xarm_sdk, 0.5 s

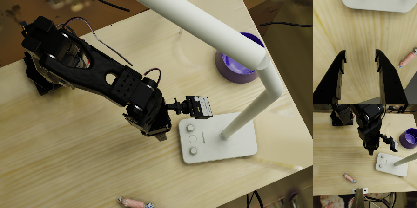R 180 119 53, 16 11 -98, 96 -25 13, 26. Camera 279 62 850, -17 8 -98, 44 90 0
arm.set_servo_cartesian([179.6, 119.2, 52.9, 172.3, -8.6, 76.5])
arm.set_gripper_position(195)

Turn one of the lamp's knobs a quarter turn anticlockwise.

arm.set_servo_cartesian([185.6, 142.6, 53.8, 173.2, -5.7, 88.1])
arm.set_gripper_position(185)
